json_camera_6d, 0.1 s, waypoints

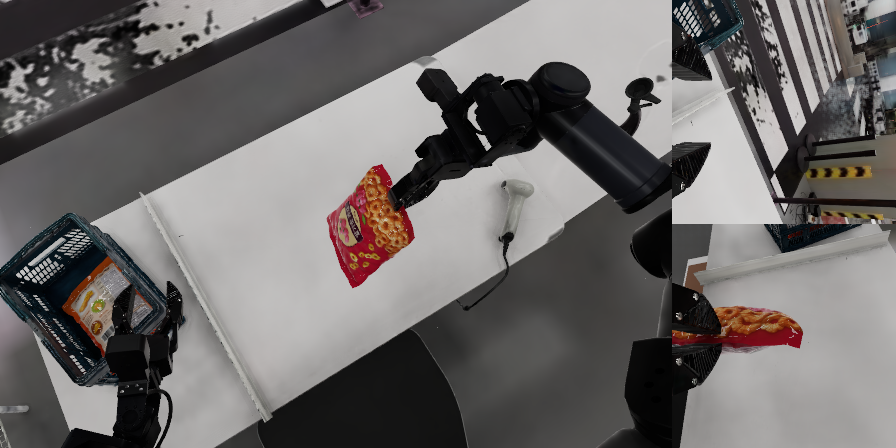R 115 -42 829, -45 49 75, 81 -13 57, 7. L -331 118 829, -19 -71 68, 97 -5 22, 55. Camera 1068, 0 -32 -95
{"right": {"position": [0.115, -0.042, 0.829], "rotation": [-0.373, -0.864, 0.339, 0.811, -0.127, 0.571], "gripper": 0.007}, "left": {"position": [-0.331, 0.118, 0.829], "rotation": [0.119, -0.700, -0.704, 0.974, -0.055, 0.219], "gripper": 0.055}}

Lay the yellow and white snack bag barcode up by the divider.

{"right": {"position": [0.144, -0.067, 0.829], "rotation": [-0.435, -0.845, 0.311, 0.850, -0.272, 0.452], "gripper": 0.001}, "left": {"position": [-0.351, 0.120, 0.829], "rotation": [-0.101, -0.677, -0.729, 0.976, -0.210, 0.059], "gripper": 0.046}}
